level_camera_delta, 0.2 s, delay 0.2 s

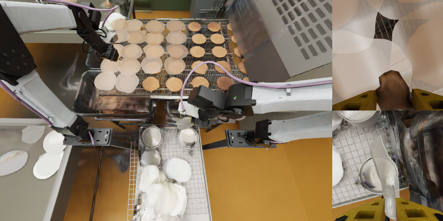R 120 512 157, -30 95 7, 20 -1 98, 8. L -285 480 480, 12 97 23, 94 -4 -33, 31. Camera 926, 0 93 36, 100 0 0

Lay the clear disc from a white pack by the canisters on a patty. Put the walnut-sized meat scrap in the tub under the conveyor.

R563470581499479502492 L364495470497453505469
